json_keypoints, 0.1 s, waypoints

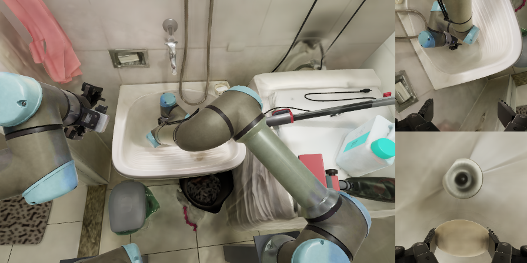R 660 60 -318, -6 7 -100, -77 -64 0, 67. L 440 237 247, 50 -1 -87, -78 43 -45, 87. Camera 80 6 757, 48 -10 -87, -11 -99 6
{"right": {"points": [667.2, 50.8, -198.8, 693.7, 87.6, -318.1, 626.9, 31.6, -318.4]}, "left": {"points": [379.7, 238.0, 351.3, 397.8, 260.7, 223.1, 481.5, 214.0, 271.6]}}

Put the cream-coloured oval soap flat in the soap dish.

{"right": {"points": [629.7, 3.0, -98.3, 647.0, 21.5, -217.9, 620.8, -17.3, -218.6]}, "left": {"points": [379.1, 238.2, 350.9, 398.0, 260.9, 222.8, 481.4, 213.8, 271.9]}}
